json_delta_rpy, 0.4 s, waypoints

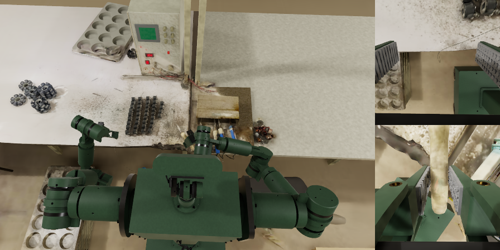R 396 -3 57, 25 16 -95, 55 -83 1, 22. L 396 435 104, 29 0 -96, -2 -100 -1, 85. Camera -131 0 1200, 49 1 -87, 4 -100 1

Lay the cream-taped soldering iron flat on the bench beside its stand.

{"right": {"position": {"x": 36.9, "y": 62.4, "z": 0.0}, "rotation": {"roll": 1.7, "pitch": -1.7, "yaw": 12.9}, "grip": 0.12}}
